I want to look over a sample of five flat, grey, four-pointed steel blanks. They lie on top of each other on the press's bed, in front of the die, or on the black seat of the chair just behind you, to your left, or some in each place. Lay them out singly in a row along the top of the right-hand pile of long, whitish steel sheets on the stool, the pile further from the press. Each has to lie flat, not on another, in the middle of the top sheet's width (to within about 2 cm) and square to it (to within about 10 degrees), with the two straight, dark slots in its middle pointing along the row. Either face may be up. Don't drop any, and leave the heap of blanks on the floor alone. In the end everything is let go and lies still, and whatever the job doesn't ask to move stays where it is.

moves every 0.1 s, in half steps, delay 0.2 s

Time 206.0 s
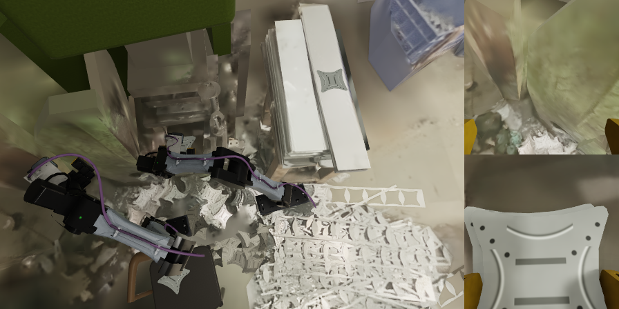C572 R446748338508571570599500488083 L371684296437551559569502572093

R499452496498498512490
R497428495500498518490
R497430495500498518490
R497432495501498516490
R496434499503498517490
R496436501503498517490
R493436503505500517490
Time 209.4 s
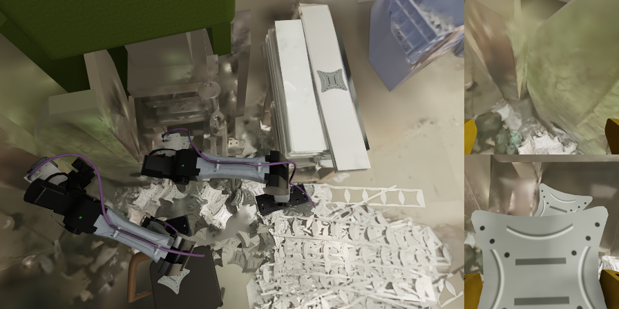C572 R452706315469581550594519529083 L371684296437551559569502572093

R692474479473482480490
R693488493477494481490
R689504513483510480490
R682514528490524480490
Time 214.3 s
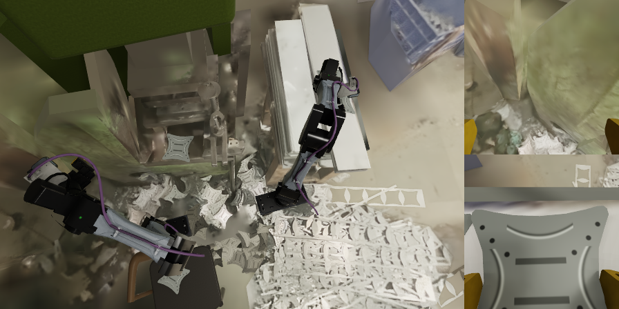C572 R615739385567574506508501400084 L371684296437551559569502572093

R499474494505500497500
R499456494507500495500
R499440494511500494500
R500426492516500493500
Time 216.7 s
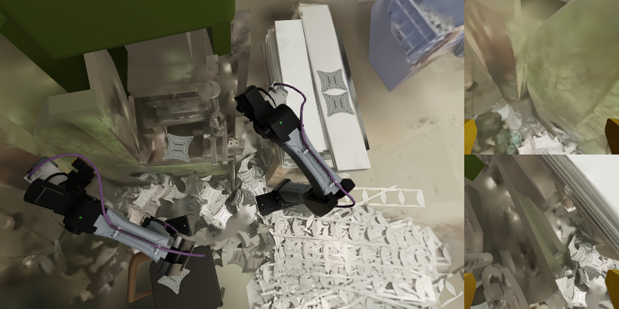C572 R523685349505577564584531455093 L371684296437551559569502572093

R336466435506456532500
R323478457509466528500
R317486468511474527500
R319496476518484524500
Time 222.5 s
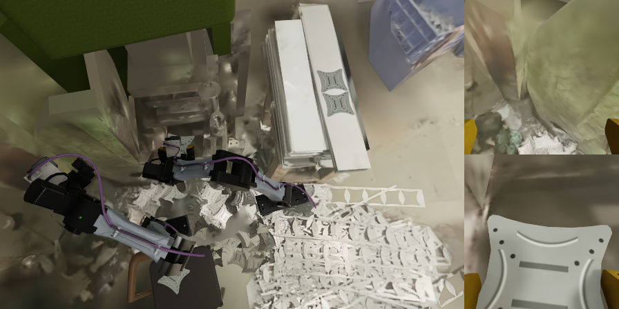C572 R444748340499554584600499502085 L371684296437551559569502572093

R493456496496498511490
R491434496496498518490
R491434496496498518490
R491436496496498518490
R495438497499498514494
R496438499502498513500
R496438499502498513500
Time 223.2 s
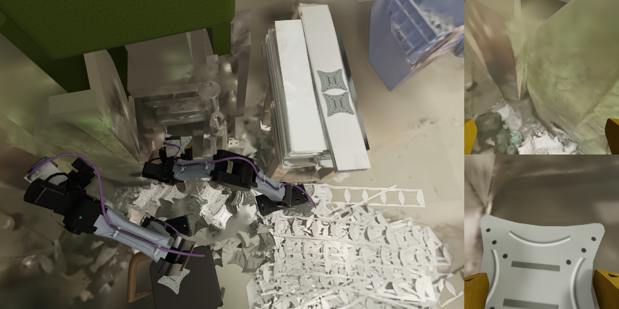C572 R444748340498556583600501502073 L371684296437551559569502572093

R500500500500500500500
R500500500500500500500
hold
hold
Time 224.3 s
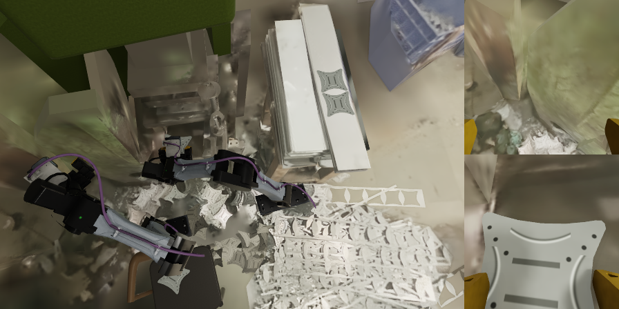C572 R443748339496558581600503503075 L371684296437551559569502572093

R485460505488496500511
R485466503488496500506
R489476506492498498500
R497486504
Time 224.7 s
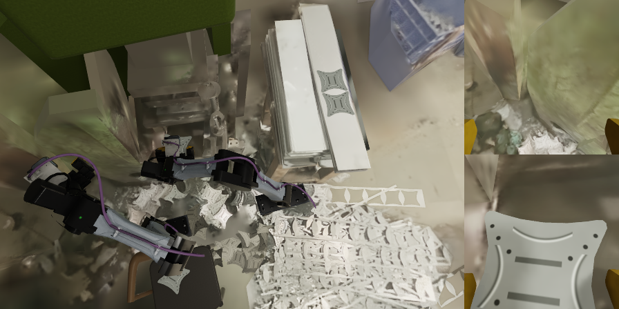C572 R443747339496560580600502504093 L371684296437551559569502572093

R497486504
R493484505
R493482505
R491482506
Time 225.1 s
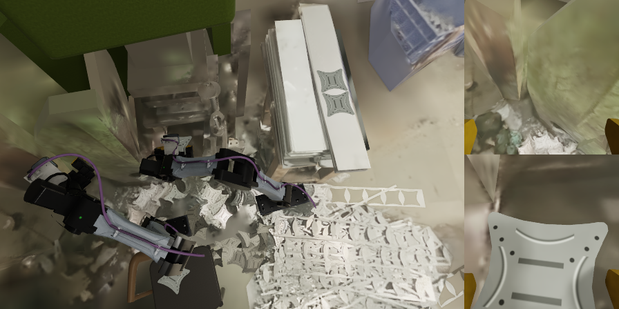C572 R442746339496563577600502504093 L371684296437551559569502572093

R491482506
R493486505
R499494504
hold
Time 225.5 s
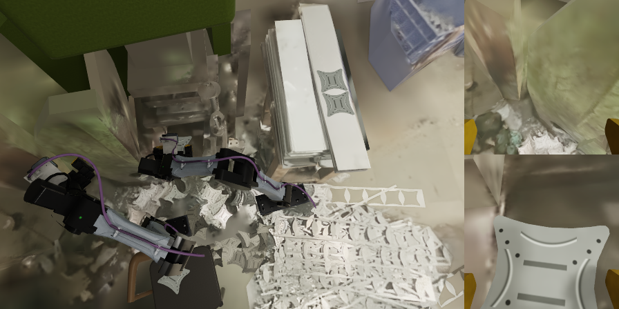C572 R441744339495563577600503504093 L371684296437551559569502572093

hold
hold
hold
hold
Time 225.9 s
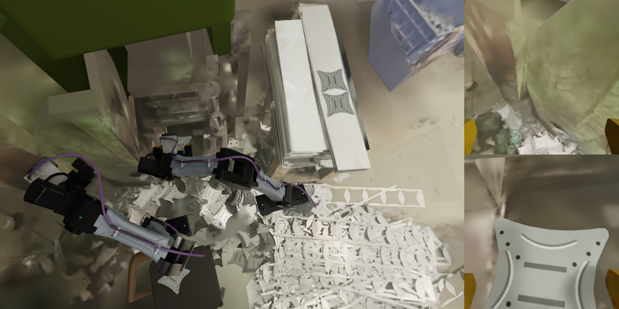C572 R441744339495563577600502505093 L371684296437551559569502572093

R500508500
R500518500501500496500
R502524500
R502530500499500494500
R502530500499500494500
R502528500499500494500
R502520500
R502512500
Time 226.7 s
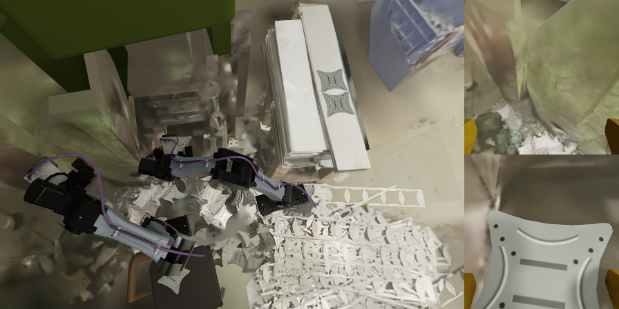C572 R442747339497564577600499505093 L371684296437551559569502572093

R502512500
R502512500
R502512500
R502512500
R502512500
R502510500
R502510500
R502510500
R502510500
R502510498
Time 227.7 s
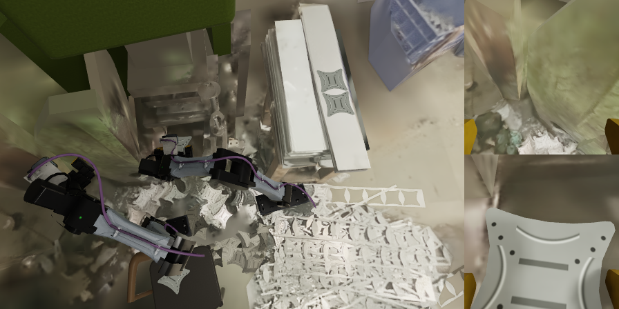C572 R442748340498563577600498505093 L371684296437551559569502572093

R502510498
R502510498
R502512498496500497480
R503514496496500497480
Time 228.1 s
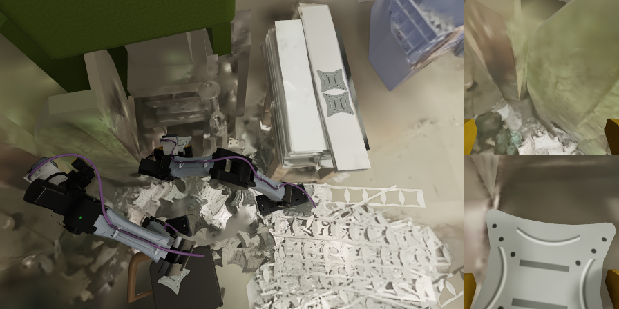C572 R442748340498563578600498504093 L371684296437551559569502572093

R505514497496500497487
R505514497496500497488
R501496496498500502488
R499478496497500505490
R497454495500500512490
R496432497500500518490
R496432497500500518490
R496434497501500516490
R496434497501500516490
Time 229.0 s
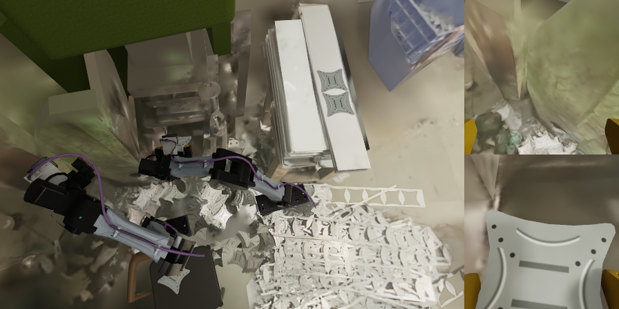C572 R442748340498562578600498504086 L371684296437551559569502572093

R496434497501500516490
R497434495501500516490
R496434497501500516490
R498438498503500515490
R498450498504500511490
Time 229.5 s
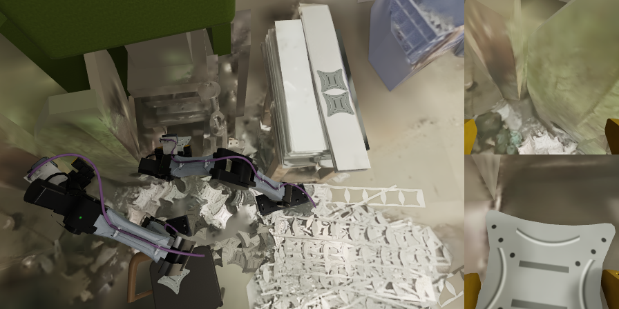C572 R441747340496563577600500505085 L371684296437551559569502572093

R500470500503502507490
R502490498
hold
hold
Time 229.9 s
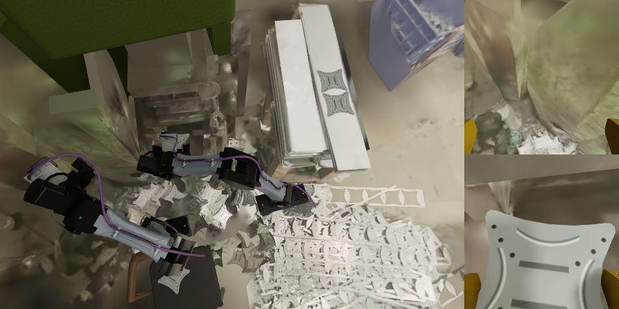C572 R441740340493563578600506505085 L371684296437551559569502572093

hold
hold
hold
hold
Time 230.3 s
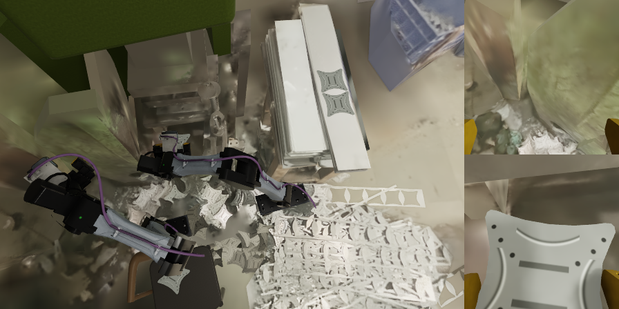C572 R441740340493563577600505504085 L371684296437551559569502572093

hold
hold
hold
hold
R499496496500496498490
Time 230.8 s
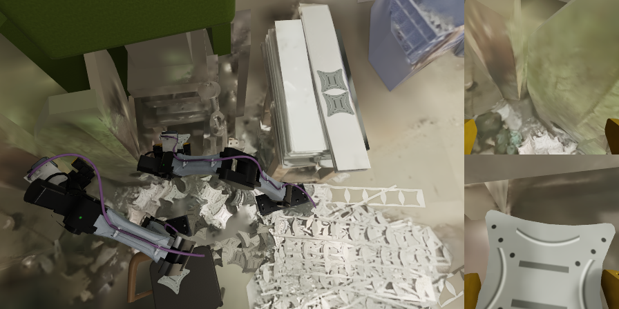C572 R441740340493563578600506504085 L371684296437551559569502572093

R500494488496494497490
R505476462491484492490
R511458437484474489490
R522426400474458485490
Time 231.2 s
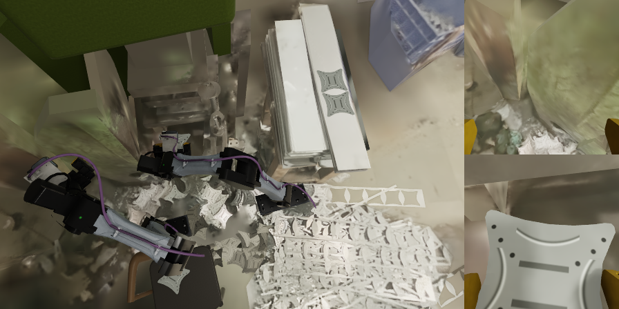C572 R442740340494562578600505504085 L371684296437551559569502572093

R533404376465448481490
R556390370460440478490
R576390372456436475490
R599394389458438475490
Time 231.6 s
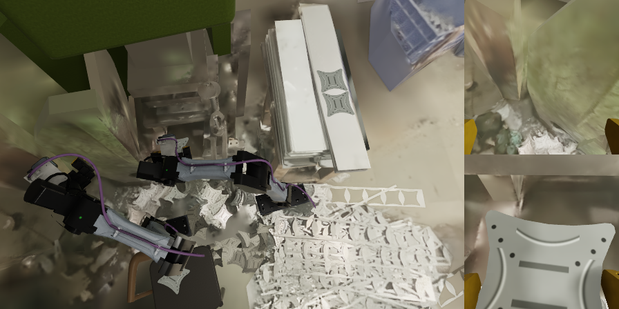C572 R444727327484569571598502520085 L371684296437551559569502572093

R616394401460440478490
R633404426465450483490
R645414445468456486490
R656434474474470489490
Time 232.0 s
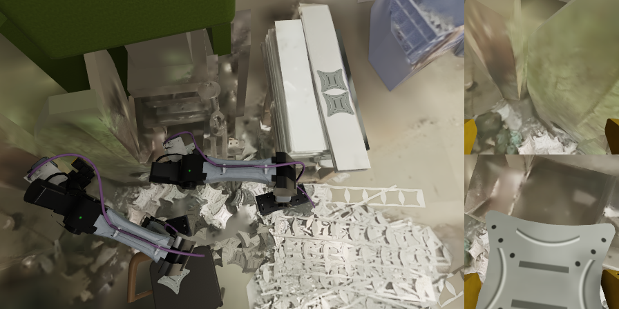C572 R459707314474580553590500544085 L371684296437551559569502572093

R666456494478482487490
R672486518485500485490
R670506526487510483490
R661518542493530484490
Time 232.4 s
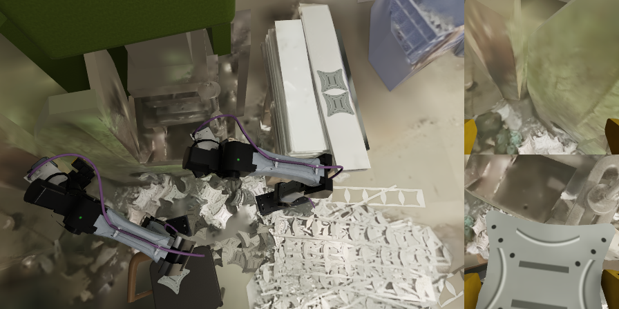C572 R484692313469584545586504551085 L371684296437551559569502572093

R652520557497546485490
R631520571499558484490
R613516586504568480490
R593510598507570477490
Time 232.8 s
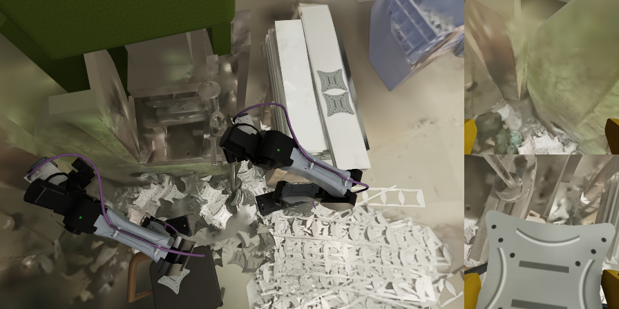C572 R512691323485585550596500529085 L371684296437551559569502572093

R583508606507572477490
R578502621511574478490
R575492633516574483490
R579492646521570486490
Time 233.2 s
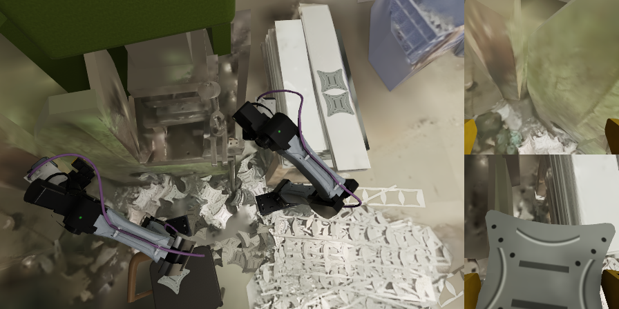C572 R530693338518584551598487488085 L371684296437551559569502572093

R579492656525568489490
R581502665528562491490
R581508669530556494490
R585516668535550499490
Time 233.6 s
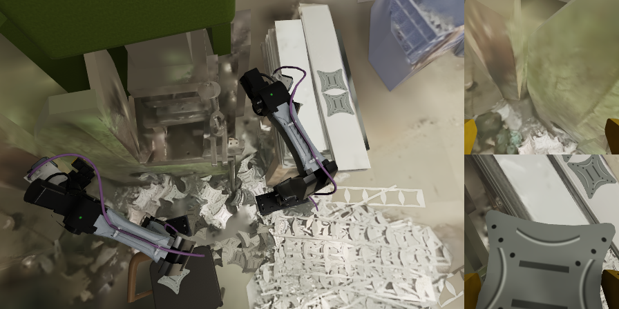C572 R545694359547578542583477450085 L371684296437551559569502572093

R589518669538544502490
R591522669542540504490
R592524671546536505490
R592526673551532508490
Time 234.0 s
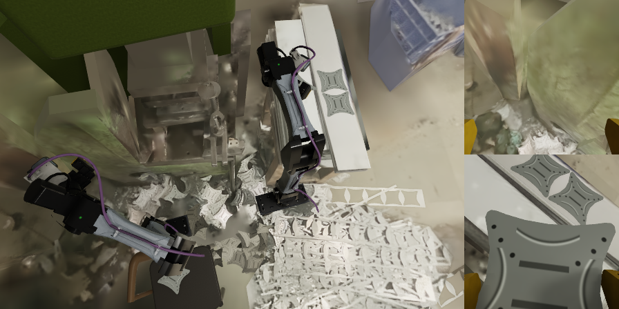C572 R561698382561572534564480426085 L371684296437551559569502572093

R594526674555528509490
R596524674561524510490
R598522676567522513490
R600526673571518514490
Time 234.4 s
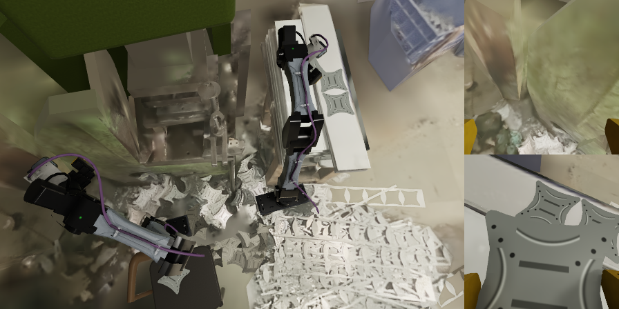C572 R578704405566567534549496413085 L371684296437551559569502572093

R600528673575516515490
R595538658569510514490
R590544644563506512490
R573554614549502512490
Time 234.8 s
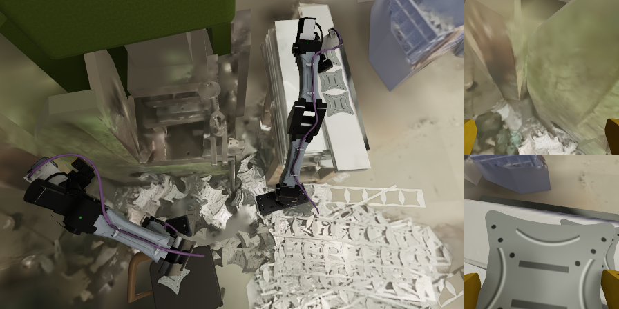C572 R597710425570558540535521409085 L371684296437551559569502572093

R561560594539500510490
R537556571527496509490
R519552559519494508490
R504530550517492505490
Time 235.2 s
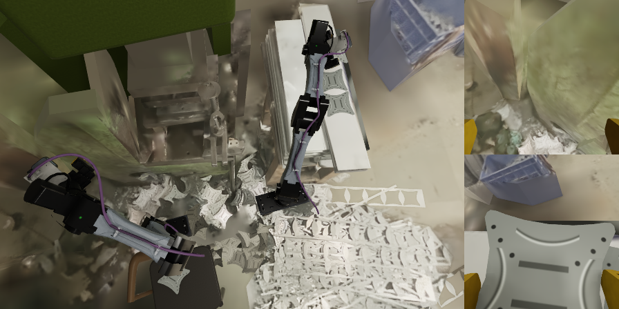C572 R611721437572554543527536411085 L371684296437551559569502572093

R497512544517492505490
R494502540518490504490
R493500537518490504490
R491506535513490505490
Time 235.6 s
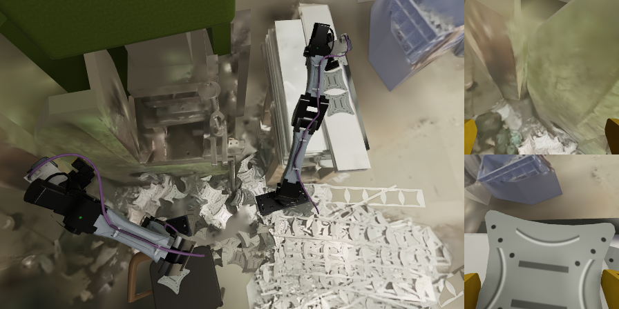C572 R613725439572554543525537411085 L371684296437551559569502572093

R491510533511490504490
R495510527509492504490
R495508524510494502490
R499502516508496502490
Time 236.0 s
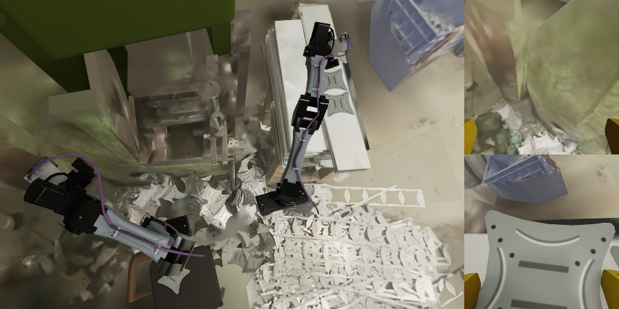C572 R613725441571554546526540412085 L371684296437551559569502572093

R500496510
hold
hold
hold
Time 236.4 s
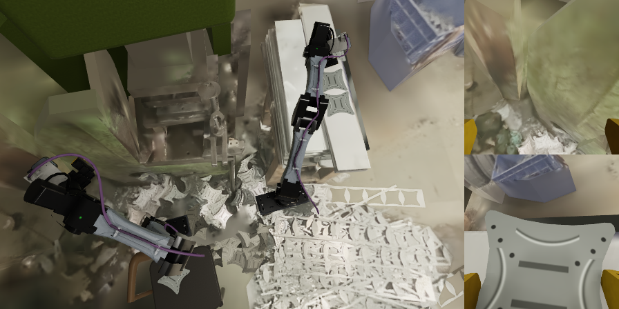C572 R612726444569552550528545415085 L371684296437551559569502572093

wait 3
R502518498496502499490
R502536500494502501490
R502540500492502500490
R502536500494502501490
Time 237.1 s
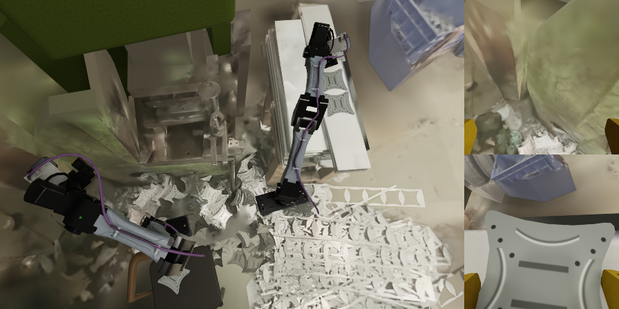C572 R612727444569553550528544415085 L371684296437551559569502572093

R500516498
hold
R501492496498502498514
R501492496498500498509
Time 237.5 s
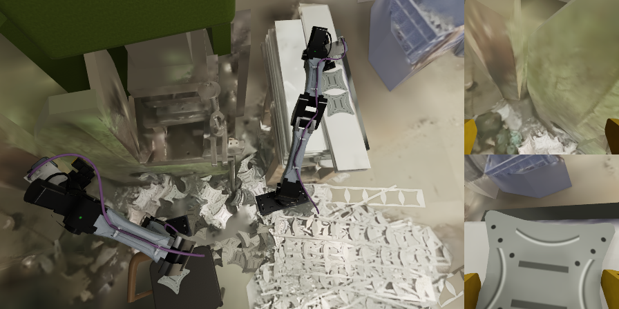C572 R612733445568555548528542413085 L371684296437551559569502572093

R501476496502500498507
R501466494502502498500
R499450494507502497500
R500432492509502496500
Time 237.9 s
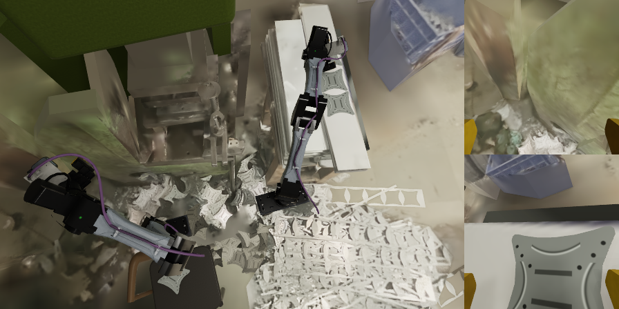C572 R612733445568555549528542414093 L371684296437551559569502572093

R498432487509502498500
R499418485511502496500
R479404453488496489500
R457390420465492483500
